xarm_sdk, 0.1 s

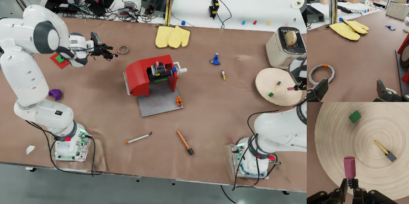R 393 -833 111, -5 -21 -98, 98 19 -9, 12. L 558 349 123, 39 -76 -51, -81 -55 19, 85. Camera -283 28 1110, 44 3 -90, 9 -100 1
right.set_servo_cartesian([392.7, -833.0, 110.6, -174.6, 11.2, 102.1])
right.set_gripper_position(120)
left.set_servo_cartesian([558.0, 348.8, 122.9, 159.9, -56.9, -38.9])
left.set_gripper_position(847)

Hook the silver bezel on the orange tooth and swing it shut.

right.set_servo_cartesian([392.8, -833.0, 110.6, -174.6, 11.2, 102.1])
right.set_gripper_position(2)
left.set_servo_cartesian([581.2, 380.5, 94.5, 168.0, -54.0, -46.1])
left.set_gripper_position(850)
